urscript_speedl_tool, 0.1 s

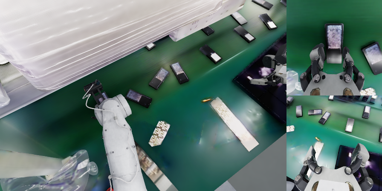R 458 575 365, -66 57 50, 61 0 79, 120. L -167 724 264, -29 87 40, 84 3 55, 55. Camera 753, 0 92 40, 100 0 0

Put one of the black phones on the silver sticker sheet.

speedl(in_tool([0.000, 0.000, 0.000, 0.00, 0.00, 0.00]), a=5) # right
rq_move(0) # right
speedl(in_tool([0.073, -0.001, -0.120, 0.00, 0.00, 0.00]), a=5) # left
rq_move(225) # left
